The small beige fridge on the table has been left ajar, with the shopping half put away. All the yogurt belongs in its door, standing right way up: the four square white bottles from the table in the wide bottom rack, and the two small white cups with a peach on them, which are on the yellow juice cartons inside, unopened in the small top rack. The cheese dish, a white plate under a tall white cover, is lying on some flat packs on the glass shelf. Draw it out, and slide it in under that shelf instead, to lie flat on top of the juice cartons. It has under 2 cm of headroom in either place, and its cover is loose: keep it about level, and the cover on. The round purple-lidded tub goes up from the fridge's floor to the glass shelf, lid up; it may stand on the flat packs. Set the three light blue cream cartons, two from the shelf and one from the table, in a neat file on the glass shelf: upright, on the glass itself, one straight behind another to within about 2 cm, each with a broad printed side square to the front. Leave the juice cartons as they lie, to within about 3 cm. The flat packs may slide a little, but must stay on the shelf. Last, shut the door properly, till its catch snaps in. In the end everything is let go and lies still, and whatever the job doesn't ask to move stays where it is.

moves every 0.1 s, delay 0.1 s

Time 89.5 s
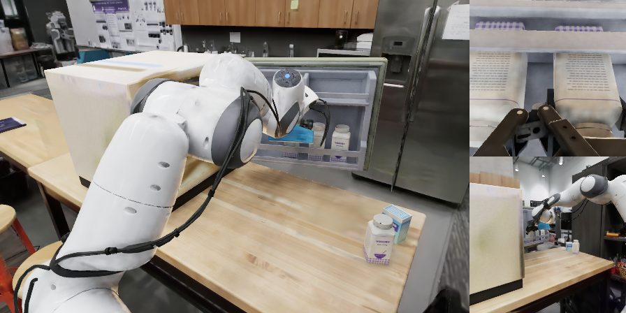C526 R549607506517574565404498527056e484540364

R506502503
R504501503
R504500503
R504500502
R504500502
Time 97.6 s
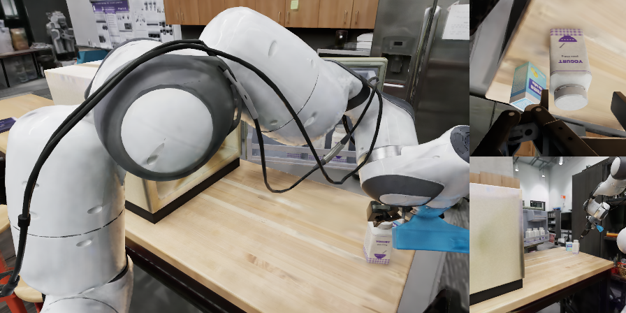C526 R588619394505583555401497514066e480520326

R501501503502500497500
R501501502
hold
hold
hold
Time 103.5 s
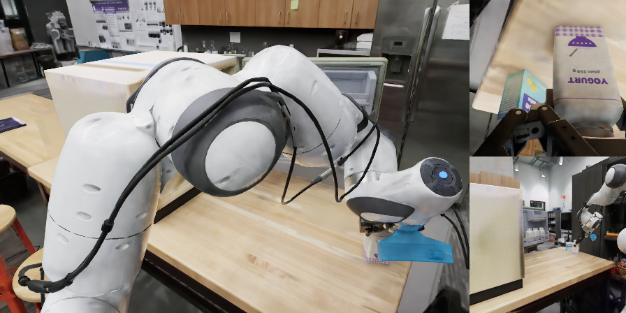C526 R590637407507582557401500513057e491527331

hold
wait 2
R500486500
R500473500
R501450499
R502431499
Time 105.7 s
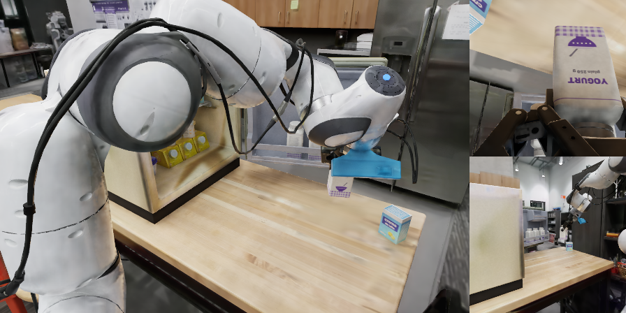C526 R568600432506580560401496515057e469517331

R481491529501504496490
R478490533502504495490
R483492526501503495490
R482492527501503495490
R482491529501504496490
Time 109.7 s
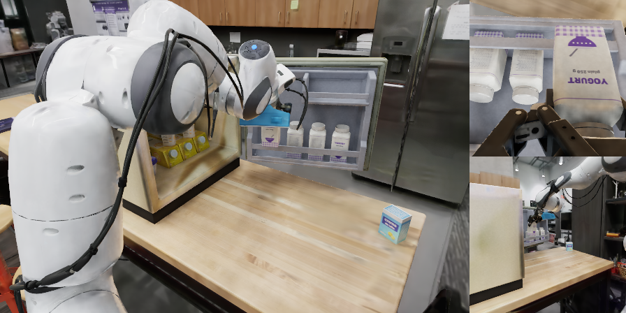C526 R527586486518574564404500527057e466520343

R499500498
R499500498
R499500498
R499500498
R499500498
R499500498
R499500498
R499500498
R499500498
R499500498
R499500497
R499500497
R499500497
R499500498
R499501498
R499501498
R499501498
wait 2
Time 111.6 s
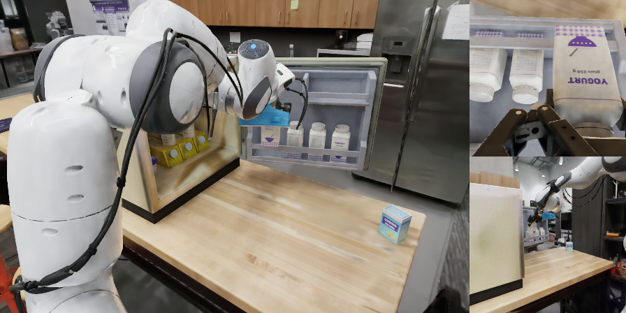C526 R527586486518574564404500527057e465520343

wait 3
R504501513500498500490
R508502526500497500490
R512502541501495500490
R516503553501494501490
R516505549501495502490
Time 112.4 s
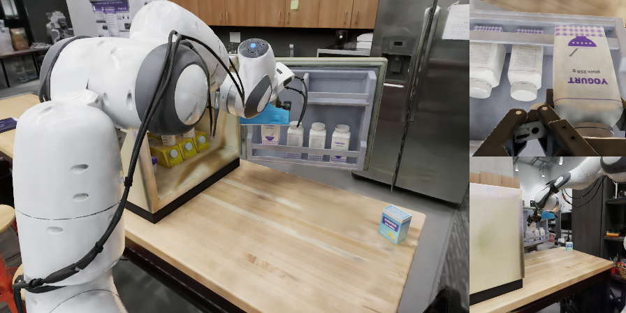C526 R528586489518574564403502525057e467521345

R519507553501494502490
R520507556501494502490
R517505548501495501490
R514514544500493501490
R510524540498492501490
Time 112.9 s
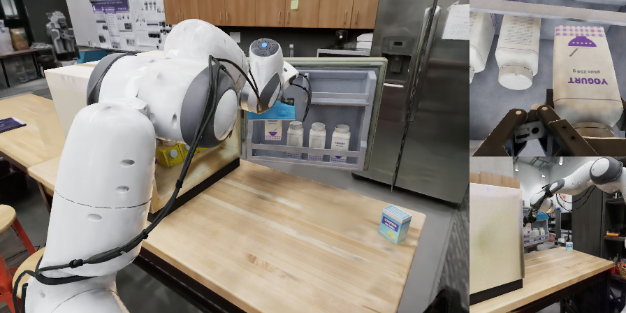C526 R531588503514574565402501520057e475529355

R506533533496490501490
R504536528495490501490
R504529522496491501490
R504524518497493501490
R504519516497494500490
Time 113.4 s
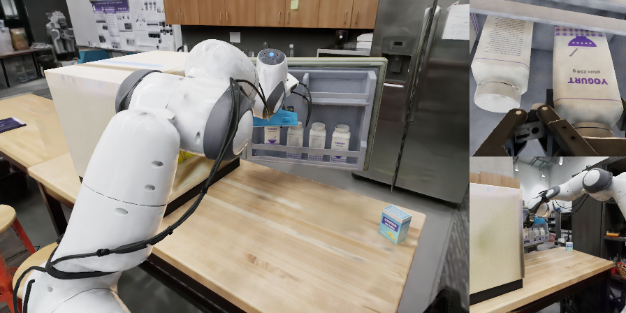C526 R531599509507578562401500512057e481537362

R504517514497494500490
R504515513498495500490
R505514513498496500490
R506513512498496500490
R506513511498497500490
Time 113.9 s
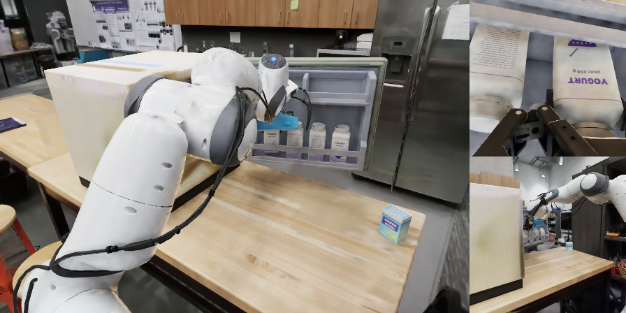C526 R530604511505581559400499509057e482540365

R506512511498497500490
R506513511498497500490
R506510511
R506507510
R506505510
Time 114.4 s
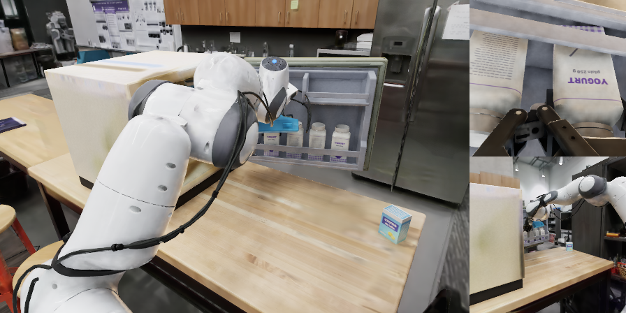C526 R530607511504582556400500508057e483542367

R506504509
R505503508
R505503508
R505502508
R505501507
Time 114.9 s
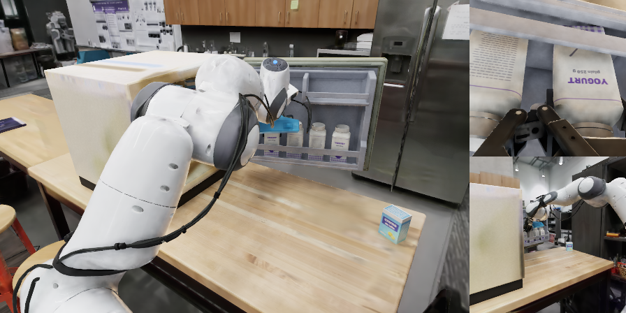C526 R530608512504583556400499507057e483543368

R504501504
R503501502
hold
hold
R499501498
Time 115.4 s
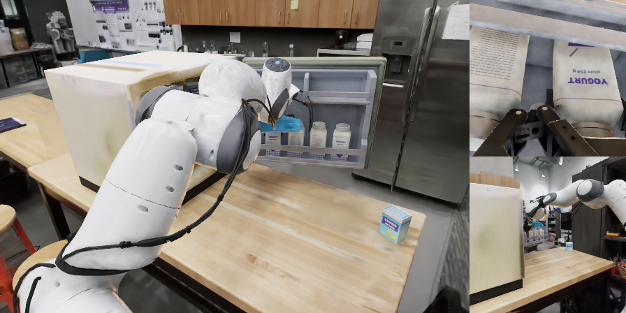C526 R532608514503582557400500506057e484545369

R499501497
R499501497
R499501497
R499501497
R499501497
R499501497
R499501497
R499501497
R499501497
R499501497
R499501497
R499501497
R499501497
R499501497500501500514
R499500498500501500509
R499500498500501500509
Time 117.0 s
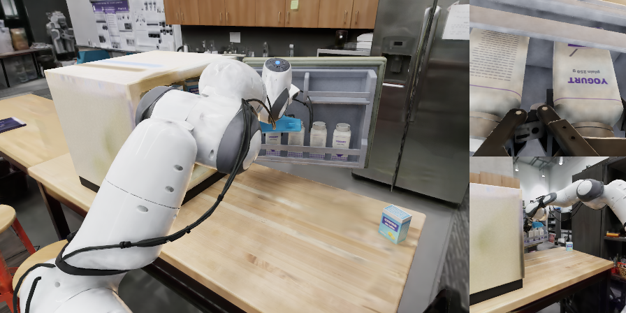C526 R532608514503582557400500506059e484545369

hold
R502496501
R502495502
R502495503
R501496503
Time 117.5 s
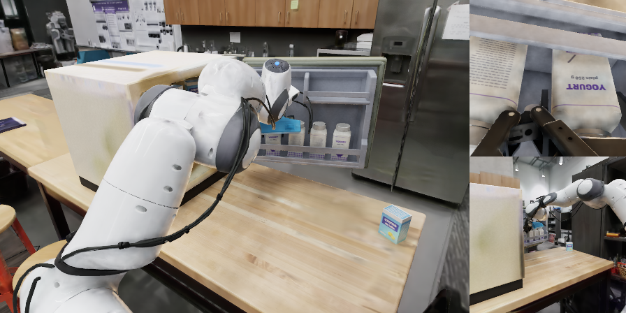C526 R531609513503583556400500506066e484545369

R501497503
R501498503
R501499503
R500488495
R499477487
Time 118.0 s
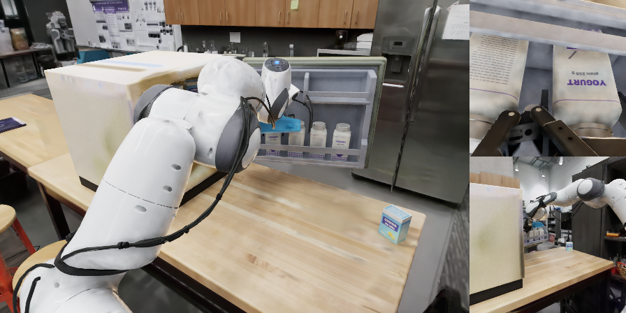C526 R532608513504582556400500507066e484544368

R498463477
R495453468
R484453459500496502500
R473457452500493503500
R460474453501488503500
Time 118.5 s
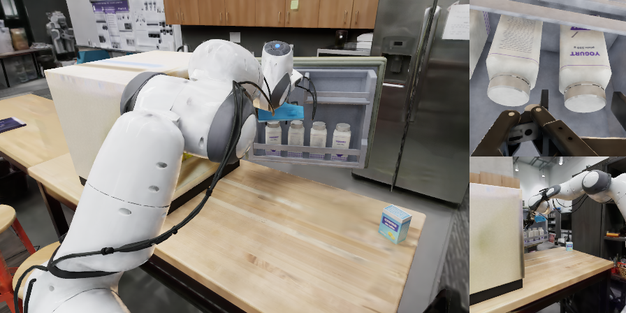C526 R533593507506581559400502508066e481536361

R452489455501485503500
R448501458502484502500
R461506469501487501500
R463506471503488500500
R462504472504487501500
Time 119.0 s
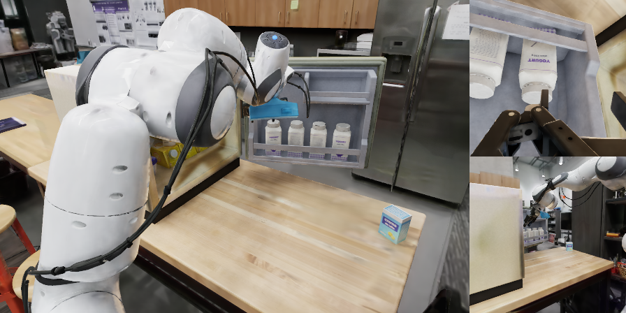C526 R520588495496579561400498495066e474525349

R457503470506485501500
R467501476505488500500
R466500475505488499500
R463499475506488500500
R456499473507486500500
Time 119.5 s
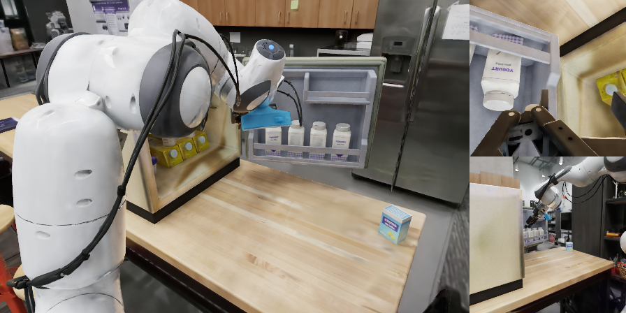C526 R508589486485576563402497481066e466519342

R465499478505488500500
R462499478506488500500
R458499479508487502500
R452500479510486503500
R462499483508488501500
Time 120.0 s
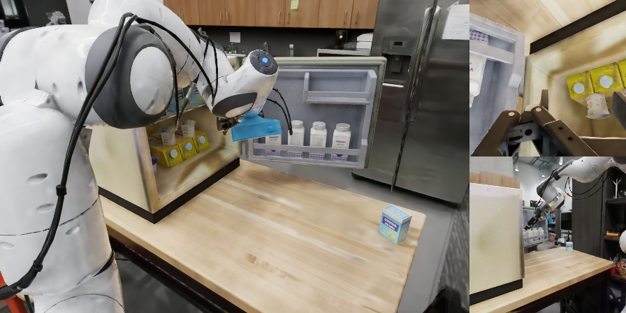C526 R495591479476571566405497469066e456516336

R460499487509489502500
R456500491512489503500
R449501493514489504500
R446505498517490505500
R444506503519492506500
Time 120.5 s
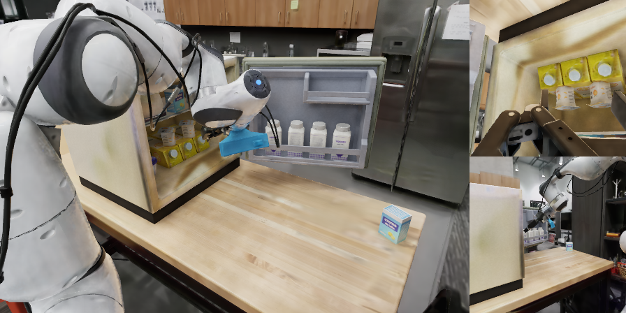C526 R482594474466562570409497459066e448514333

R450505507518493506500
R452506513519495506500
R454506519520496507500
R458505521519496507500
R459506528517496507500
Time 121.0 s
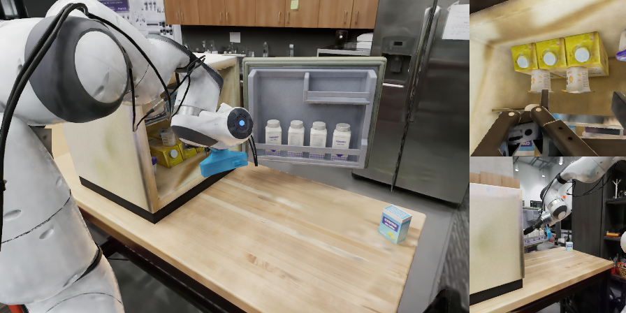C526 R465598475459545579411498454066e446514333

R460506534516497507500
R462505538516497507500
R463503545514498506500
R467501551512499505500
R473499551510500504500
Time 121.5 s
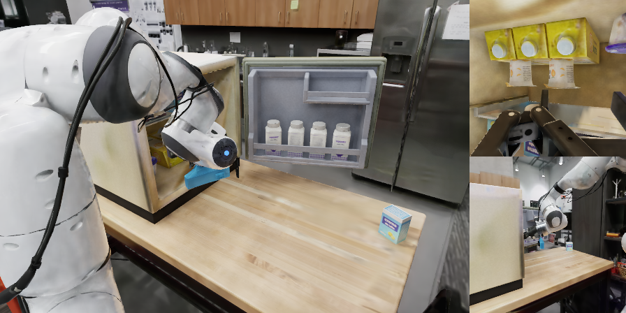C526 R451604482454531583412499452066e453516339

R476499554508500503500
R479498552506501502500
R482498550505501501500e526522537
R485497545505501501500
R488497540504501501500
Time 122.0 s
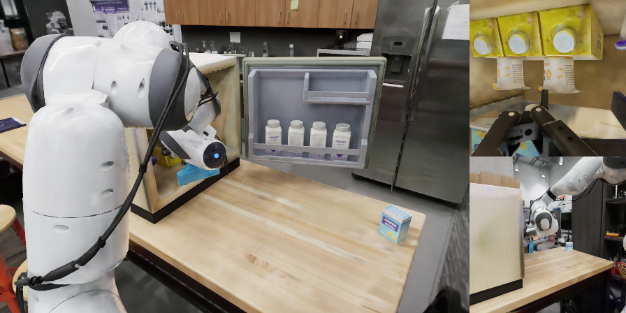C526 R443605494452526584413499450066e463521348

R491497535504502501500
R493497532504502501500
R494496529504502500500
R494496527504502500500
R494496526504502500500
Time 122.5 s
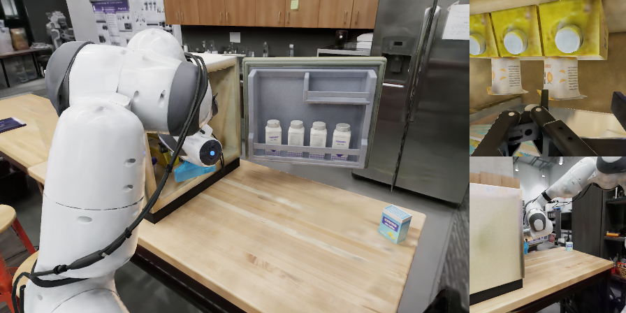C526 R440606501451525584413499450066e465525354

R494496525504502500500
R495496524503502500500e500510517
R496496521503502500500e499509514
R497495518503502501500
R497494516503502501500
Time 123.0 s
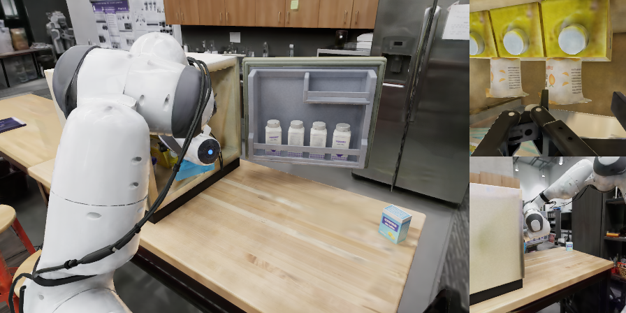C526 R439607504452525584413499450066e466526357

R498494515503502501500
R498494515503502501500
R498496513
R499499509
R500500505
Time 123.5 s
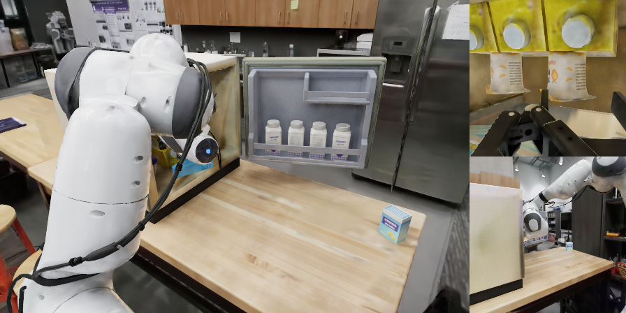C526 R438605507453523585412499452066e465527358

R501500502
hold
hold
R499499498
R499499498
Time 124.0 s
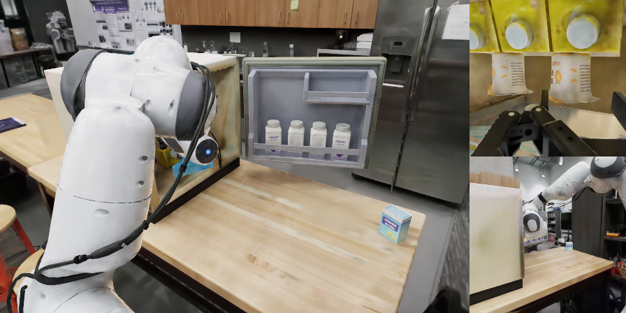C526 R438606508453522585412500452066e466528359

R499499498
R499499498
R499499498
R499499498
R500499498
R500499498
R500499498
R500499498
R500499498
R500499498
R500500498
R499501498
R499501498
R499501498
R499501498
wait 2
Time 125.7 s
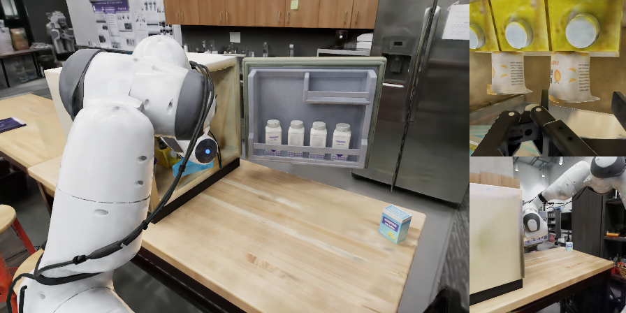C526 R438606508453523585412500452066e466528359

hold
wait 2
R498503509500500501506
R495506517500500501506
R491508525500500501505
R489510532
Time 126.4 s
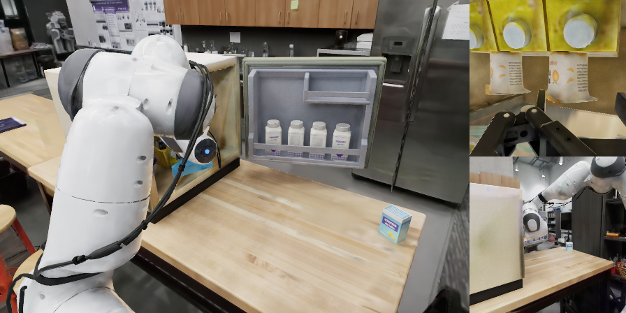C526 R437606508453523585412500452072e466528360

R493510531
R495511531
R497510530e499520526
R498510530e497519525
R498509526
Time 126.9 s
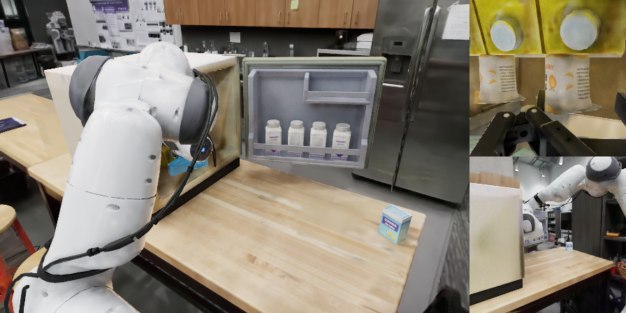C526 R433607514453523585412499452072e466532364

R497508523
R499508522
R500508522
R500508522
R499509522
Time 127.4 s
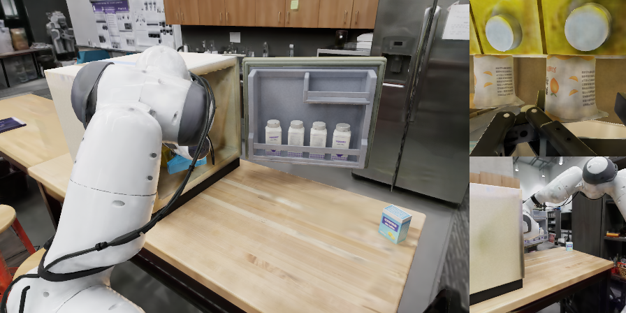C526 R431607518453522585413500452072e464534368

R499509520e495514517
R500509517e495513515
R501509515
R501507513
R503507512
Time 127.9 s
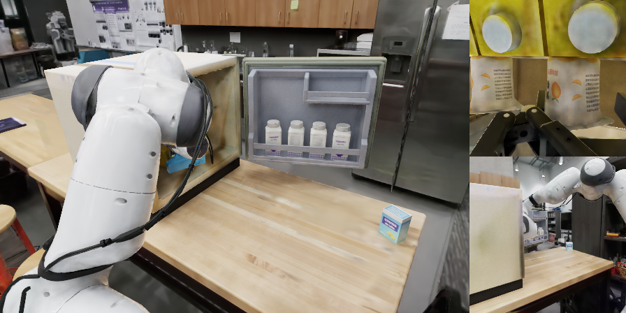C526 R430607520453523585412500452072e463535370

R503507512
R502507511
R501506508
R500504505
R500501502
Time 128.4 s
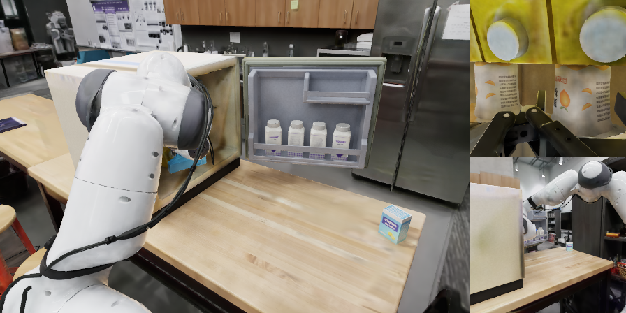C526 R431609523453522586412499452072e463537372

R500499499
R500498498
R499498497
R499499497
R499499497
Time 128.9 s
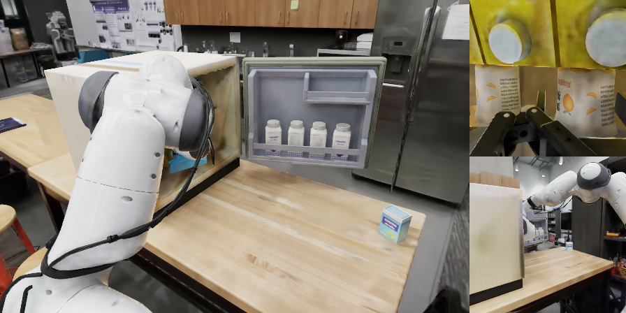C526 R431610524453522585412499452072e464538373

R499499497
R500499497
R500499497
R500499497
R500499497
R500499497
R500500497
R499500497
R499501497
R500501498
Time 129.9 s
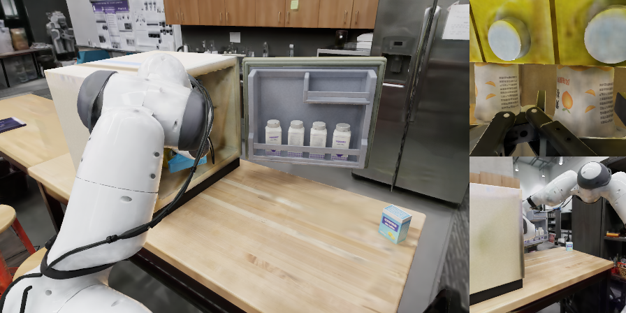C526 R431609523453523585412500452072e463538372

hold
hold
hold
hold
R501499500500500500460
R501499500500500500460
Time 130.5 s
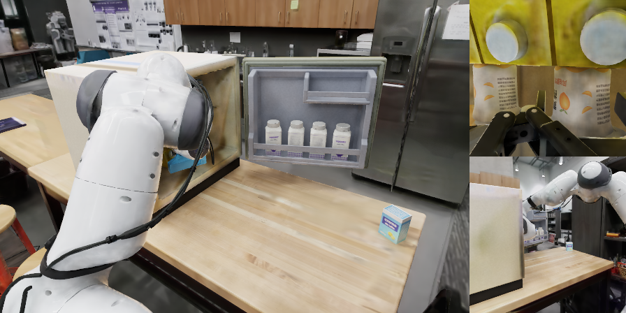C526 R431609523453523585412499452071e463538372

R501499500500500500460
R501500500500500500460
R500501500500500500460
R500501500500500500460
R500501500500500500460
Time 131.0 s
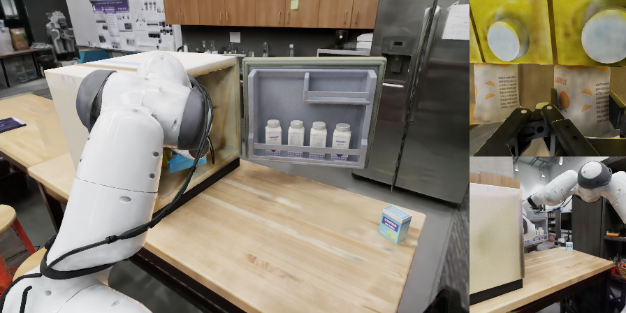C526 R431609523453523585412499452050e463537372

R500501500500500500460
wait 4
R504495493
R507490487
R514489474
R518489463
R519488457
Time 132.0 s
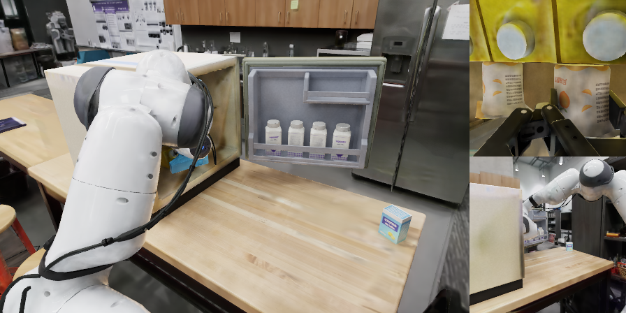C526 R434609520454524586412500453050e464535369

R520487453
R519486451
R517486452
R518484453
R519483454
